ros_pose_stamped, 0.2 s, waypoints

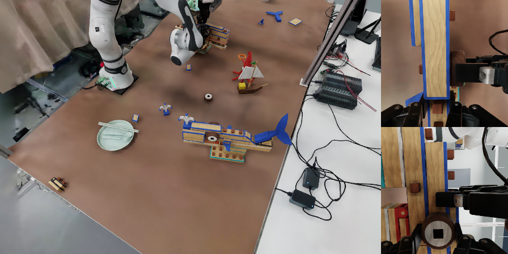R 321 -19 160, 5 100 -2, 1 2 100, 52. L 278 16 170, 0 0 -100, -5 -100 0, 32. Camera 838 -1160 901, -28 50 -82, 88 48 -1
right_pose: {position: {x: 0.3207, y: -0.0186, z: 0.1602}, orientation: {x: 0.018, y: 0.712, z: 0.701, w: 0.014}}
right_gripper: {position: 0.0515}
left_pose: {position: {x: 0.2779, y: 0.0160, z: 0.1696}, orientation: {x: -1.000, y: 0.023, z: -0.002, w: 0.001}}
left_gripper: {position: 0.0324}

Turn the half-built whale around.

right_pose: {position: {x: 0.3201, y: -0.0157, z: 0.1602}, orientation: {x: 0.013, y: 0.713, z: 0.701, w: 0.012}}
right_gripper: {position: 0.0113}
left_pose: {position: {x: 0.2778, y: 0.0162, z: 0.1696}, orientation: {x: -1.000, y: 0.023, z: -0.002, w: 0.001}}
left_gripper: {position: 0.0004}
